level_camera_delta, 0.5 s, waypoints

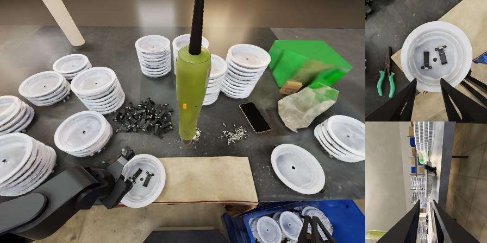R 401 503 -32, 19 0 98, 0 100 0, 25. L -176 461 67, 16 97 19, 82 -2 -57, 49. Camera 539, 1 84 54, 100 -1 0

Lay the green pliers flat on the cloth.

R500500500500500500501 L401505517517521487531
